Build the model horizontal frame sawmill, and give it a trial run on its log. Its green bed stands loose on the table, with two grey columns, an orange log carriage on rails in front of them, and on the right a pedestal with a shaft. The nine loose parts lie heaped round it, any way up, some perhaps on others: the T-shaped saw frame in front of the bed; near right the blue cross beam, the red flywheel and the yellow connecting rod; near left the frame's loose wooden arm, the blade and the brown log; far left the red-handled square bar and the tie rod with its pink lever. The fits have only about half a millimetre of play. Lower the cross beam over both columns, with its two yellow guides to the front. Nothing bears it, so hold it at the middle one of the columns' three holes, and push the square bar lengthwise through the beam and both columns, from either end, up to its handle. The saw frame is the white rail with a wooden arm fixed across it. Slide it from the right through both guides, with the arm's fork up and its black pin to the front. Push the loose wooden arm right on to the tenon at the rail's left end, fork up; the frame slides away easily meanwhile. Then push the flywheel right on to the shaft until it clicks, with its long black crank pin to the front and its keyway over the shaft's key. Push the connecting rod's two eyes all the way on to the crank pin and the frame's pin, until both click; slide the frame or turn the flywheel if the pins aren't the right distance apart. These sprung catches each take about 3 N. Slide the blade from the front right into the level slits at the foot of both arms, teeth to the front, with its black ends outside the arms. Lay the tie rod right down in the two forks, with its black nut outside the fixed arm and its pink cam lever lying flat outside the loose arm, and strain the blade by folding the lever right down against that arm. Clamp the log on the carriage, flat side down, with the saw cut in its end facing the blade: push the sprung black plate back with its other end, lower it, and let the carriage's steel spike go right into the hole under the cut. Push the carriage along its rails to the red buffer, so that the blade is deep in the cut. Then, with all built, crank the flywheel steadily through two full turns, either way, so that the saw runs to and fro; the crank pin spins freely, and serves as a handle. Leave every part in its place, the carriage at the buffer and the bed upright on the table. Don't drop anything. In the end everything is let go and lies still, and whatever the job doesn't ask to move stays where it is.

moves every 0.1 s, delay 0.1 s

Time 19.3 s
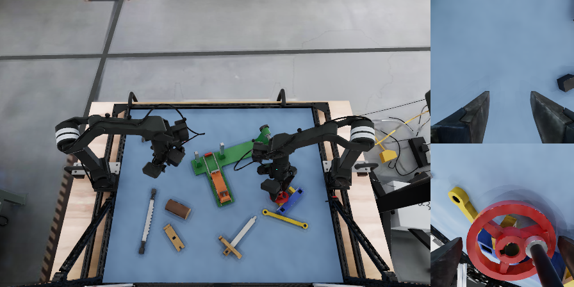C564 R565750311504574433564550559080 L452743340500596473455476414033

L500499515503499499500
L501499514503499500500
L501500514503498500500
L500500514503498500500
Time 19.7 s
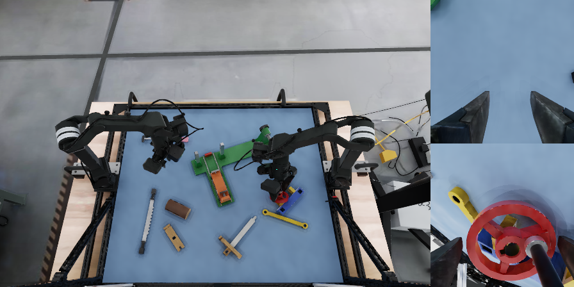C564 R565750311504574433564550559080 L452743345500597477456479413033

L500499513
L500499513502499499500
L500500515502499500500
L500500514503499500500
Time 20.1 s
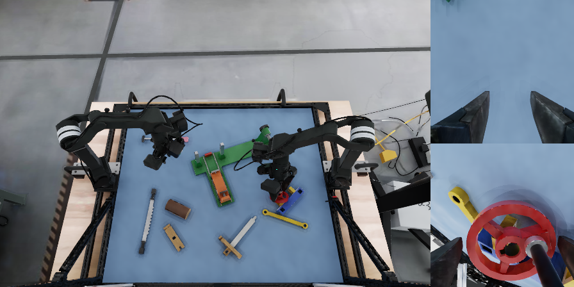C564 R565750311504574433564550559080 L452743351501598479458481411033

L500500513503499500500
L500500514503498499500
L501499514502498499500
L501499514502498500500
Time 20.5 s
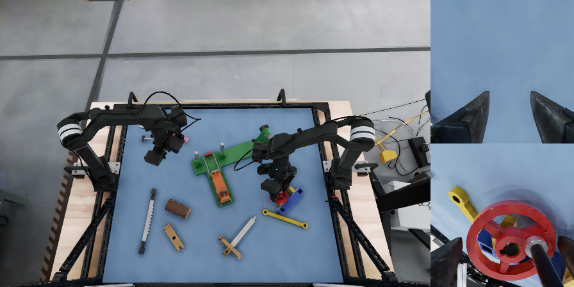C564 R565750311504574433564550559080 L452743356502598482460485410033

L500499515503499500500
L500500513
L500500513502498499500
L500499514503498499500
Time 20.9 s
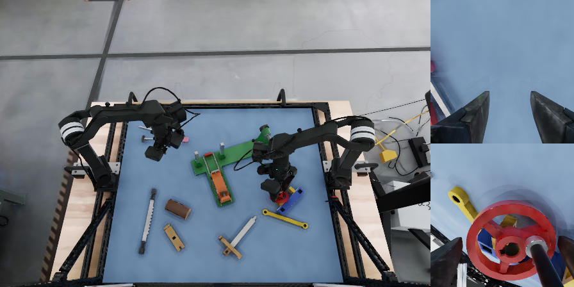C564 R565750311504574433564550559080 L452744360502599485461486409033

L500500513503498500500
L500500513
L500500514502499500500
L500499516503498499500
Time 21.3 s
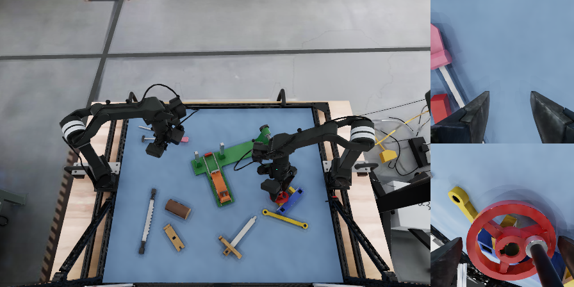C564 R565750311504574433564550559080 L452744365502599487463489408033

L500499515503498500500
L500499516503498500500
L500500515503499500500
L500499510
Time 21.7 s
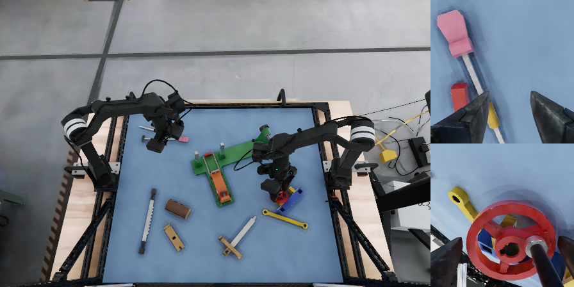C564 R565750311504574433564550559080 L451744370502600491465492407033

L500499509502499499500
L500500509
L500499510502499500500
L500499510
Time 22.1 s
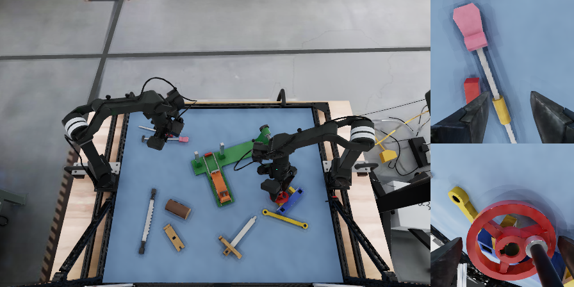C564 R565750311504574433564550559080 L451744374503600493466495406033

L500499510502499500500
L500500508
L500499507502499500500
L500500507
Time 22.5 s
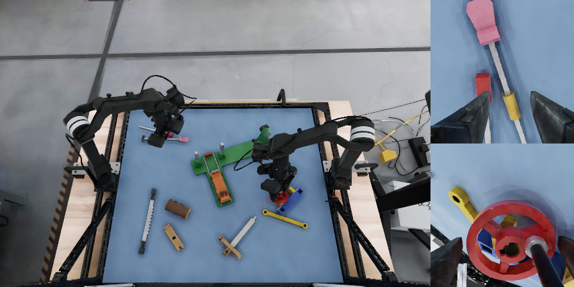C564 R565750311504574433564550559080 L451744377503600495467496406033

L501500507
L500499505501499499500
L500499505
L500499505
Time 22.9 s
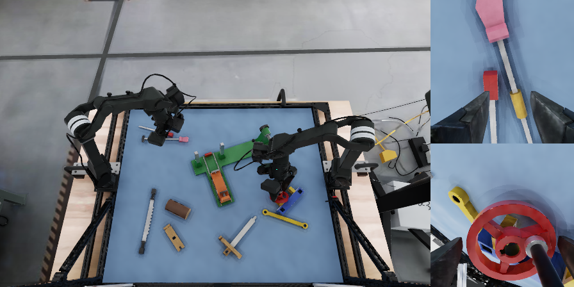C564 R565750311504574433564550559080 L451744379503600496467497406033

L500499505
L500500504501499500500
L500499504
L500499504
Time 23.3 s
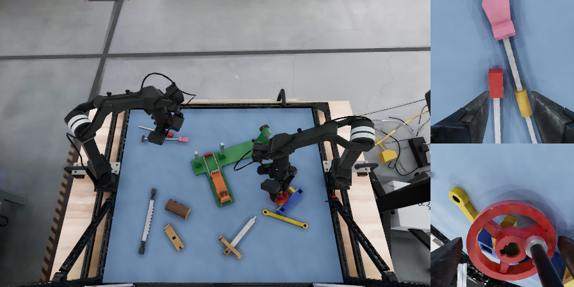C564 R565750311504574433564550559080 L451744380503600497468498405033

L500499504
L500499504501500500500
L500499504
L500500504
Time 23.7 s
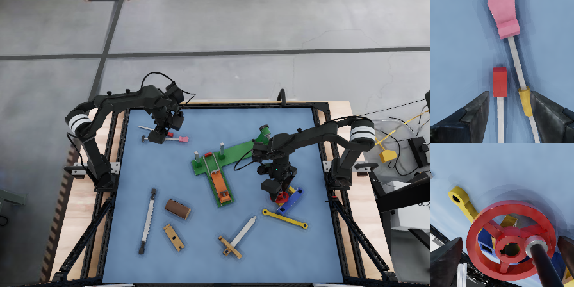C564 R565750311504574433564550559080 L451744381503600497468498405033

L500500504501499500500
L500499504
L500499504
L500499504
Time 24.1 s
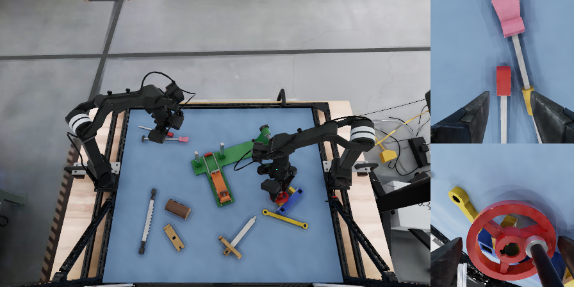C564 R565750311504574433564550559080 L451744382503600498468499405033

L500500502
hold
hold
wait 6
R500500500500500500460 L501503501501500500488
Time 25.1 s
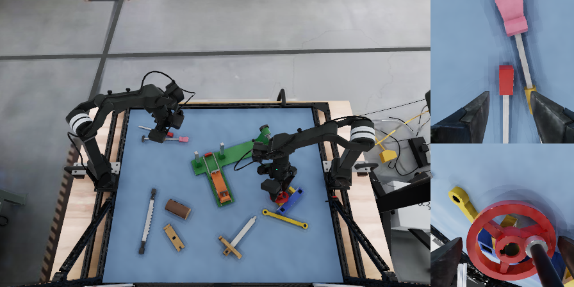C564 R565750311504574433564550559080 L451744383503600498469499405033

R500500500500500500460 L501508500501500500488
R500500500500500500460 L500511500501500500492
R500500500500500500460 L501510500
R500500500500500500460 L501508500
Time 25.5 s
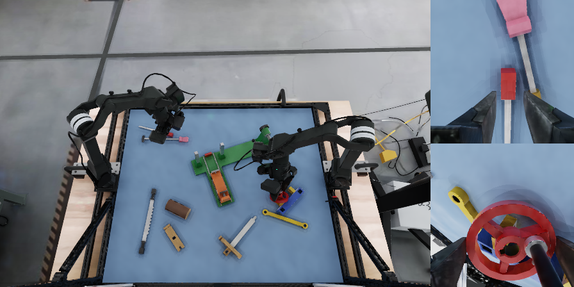C564 R565750311504574433564550558072 L451747383504600500468501405021

R500499500 L501508499
R500497501 L501510500
R499494502 L501511500
R500495502 L500510499
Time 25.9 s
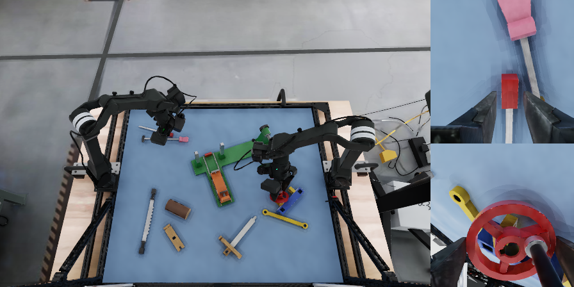C564 R565749311504574433564550558072 L452751383504600500468501405021

R500494502 L499506500
R501492501 L500504500
R501491501 L500503500
R501493501 L500503500
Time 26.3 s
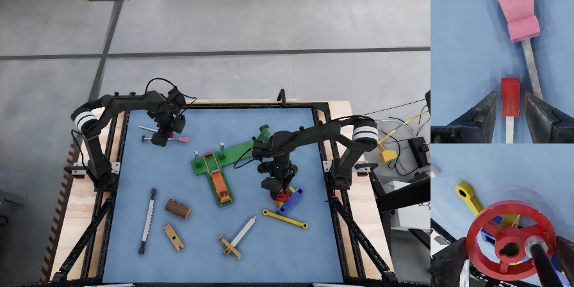C564 R565747312504574433564550558072 L452753383504600500468501405021

R500493501 L499502500
R500494501 L499502500
R500495501 L499502500
R500496501 L500502500
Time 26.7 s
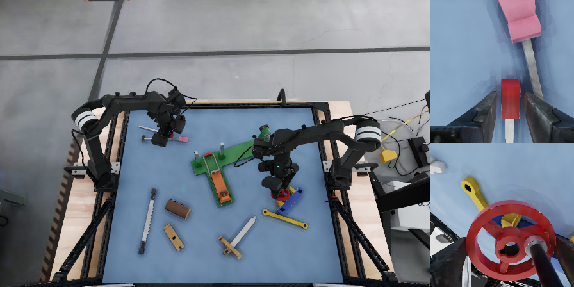C564 R565744312504574433564550558072 L452754383504600500468501405021

R500496501 L499502499
R501496500
R500496500
R500496500
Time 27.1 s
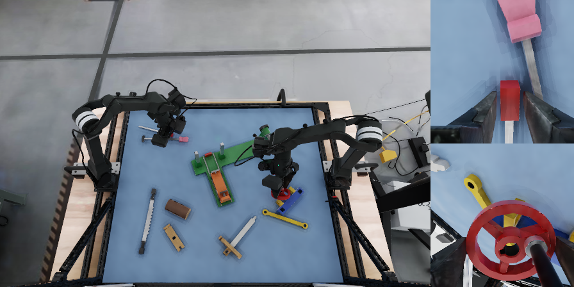C564 R565742312504574433564550558072 L452754383503600499468500405021

R500497500
R501497500
R500498500
R501498500
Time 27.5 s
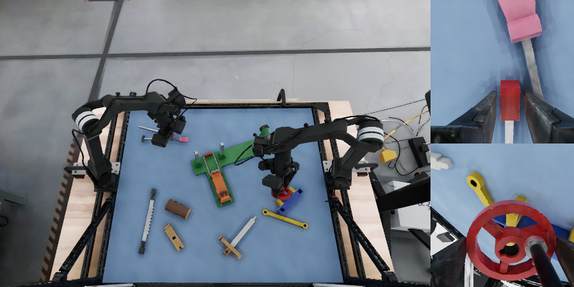C564 R565741312504574433564550558072 L452754383503600499468501405021

R500497500
R500497500
R500497500
R501497501
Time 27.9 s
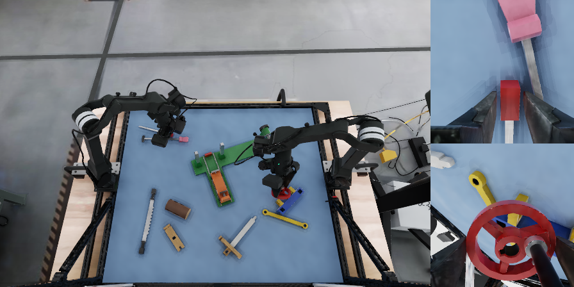C564 R565740312504574433564550558072 L452754383503600499468501405021

R500497501
R500497500
hold
hold
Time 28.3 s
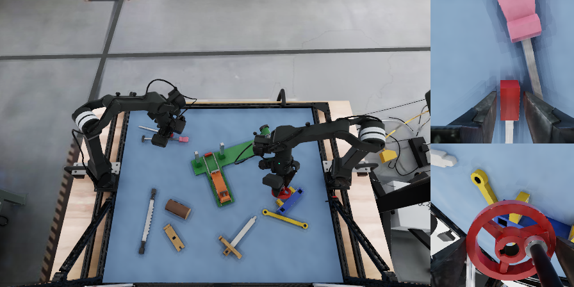C564 R565739313504574433564550558072 L452754383503600499468501405021

hold
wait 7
R500502505504503499490 L500500500501500500479
R500503510509505499490 L500500501501499500479
R502504513512507497490 L501500500500500500486
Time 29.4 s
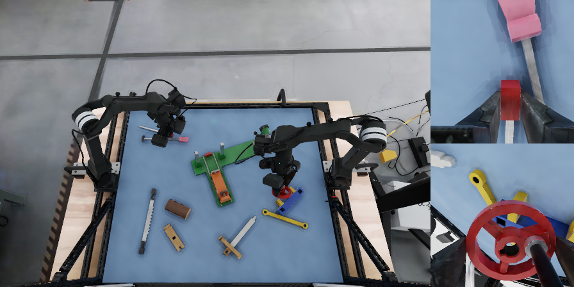C564 R565740314503577437566546559072 L452754383503600500469501405015

R502505515513508498490 L500500500500500499486
R501504511510506498490 L500500500500500499486
R501504511510506498490 L500499500
R501504513512507498490 L500497500
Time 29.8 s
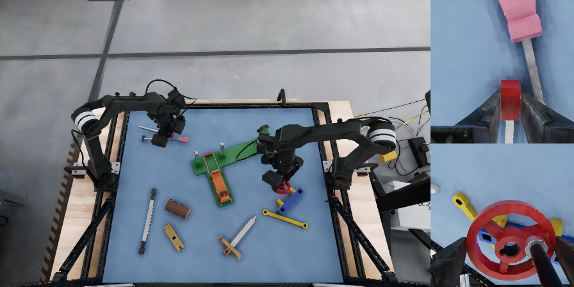C564 R566741319500586449572535560072 L452754383504600500469501405015

R501503510509506498490 L500497500
R501503511509506498490 L500494500
R501504513512506498490 L500491500
R501504511510506498490 L500492500
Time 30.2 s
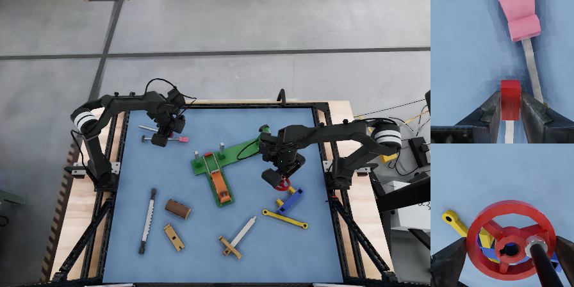C564 R566742324499592461577526558072 L452752383504600500469501405015

R501504511510506498490 L500492500
R501504513511506498490 L500490500
R501503511510505499490 L500492500
R501503510509505499490 L500494500
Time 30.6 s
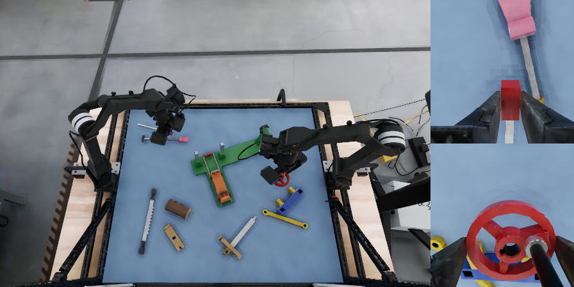C564 R566744329499597476583515554072 L452749383504600500469501405015

R501503510509506498490 L500494500
R501503511510506498490 L500493500
R501502507506504499490 L500496500
R501504505505503499490 L500497500
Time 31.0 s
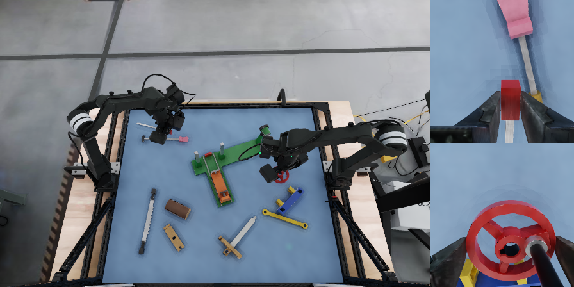C564 R567745333499599489587506549072 L452747383504600500469501405015

R501505505505503499490 L500496500
R501506505505503499490 L500496500
R501505505504502499490 L500496500
R501505504504502499490 L500497500
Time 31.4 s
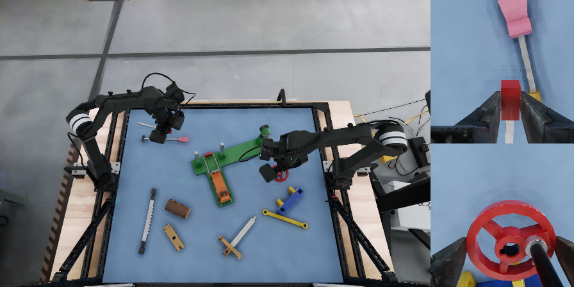C564 R567746335500600495588503547072 L451745383504600500469501405015

R500504503503502499490 L500497500
R500504502 L500498500
R501505501 L500498500
R501505501 L500498499
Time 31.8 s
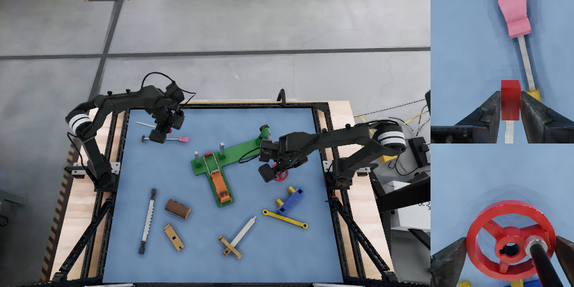C564 R567748336500600498589501545072 L451745383504600500469501405015

R500504501
R500504500501500500490 L500498500
R501504500
R501504500
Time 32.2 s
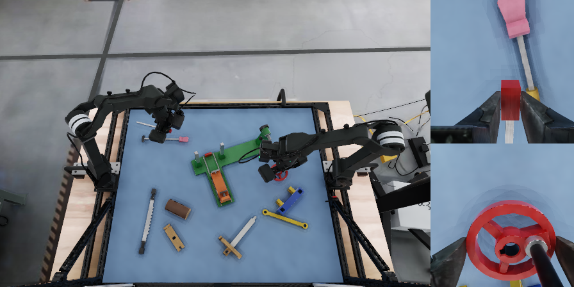C564 R567749336500600499589500545072 L452744383504600500469501405015

R500503500 L500499500
R501503500
R500503501501501499490 L500498500
R500503501
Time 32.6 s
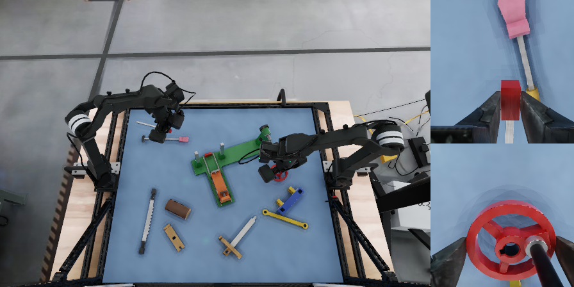C564 R567750336501600499589500545072 L452744383504600500469501405015

R501504500
R500504500 L500499500
R501504500
R501503500
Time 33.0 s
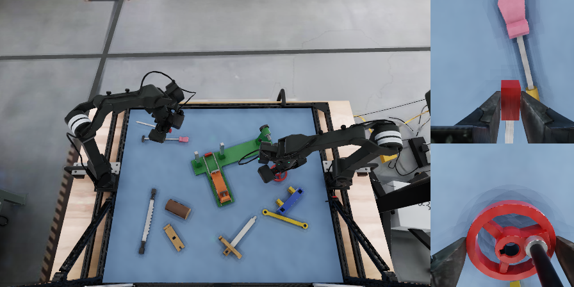C564 R567751336501600500590499544072 L452743383504600500469501405015

R501503500 L500499500
hold
hold
hold
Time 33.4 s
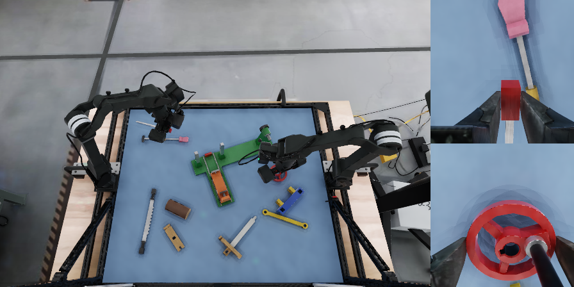C564 R567752336501600500590499544072 L452743383504600500469501405015

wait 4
L500500499
L501499497500504500490
L501497493500509501490
L502496488501514501490
L503495485501518500490
L503494482501521500490
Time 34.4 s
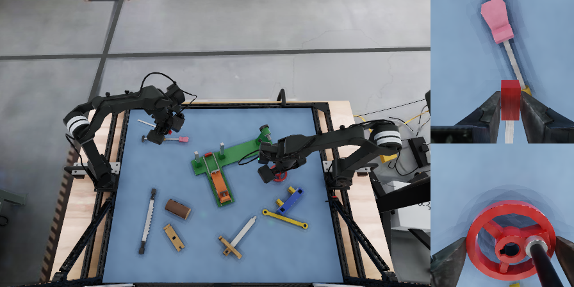C564 R567752336501600500590499544072 L452741379504600500453502412015

L503494479501524501490
L502494476501527501490
L501493475501530501490
L500492473502533501490
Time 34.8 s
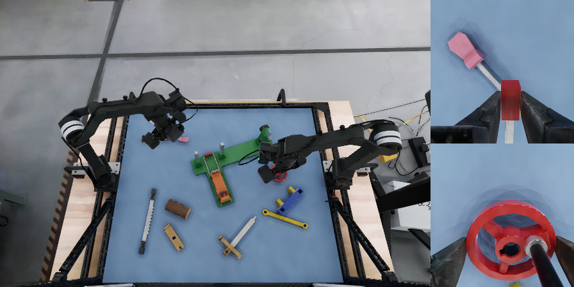C564 R567752336501600500590499544072 L454738370503600500424502435015

L499493471501535501490
L497493470501536501490
L496493470501537501490
L494493471502537501490
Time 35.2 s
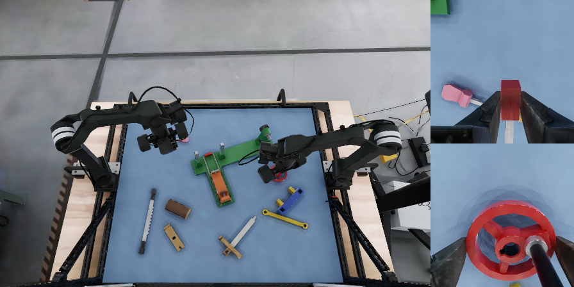C564 R567752336501600500590499544072 L453736360503600499404502473015

L494494472502538500490
L492495473502538500490
L491495473501538501490
L490496474501537501490
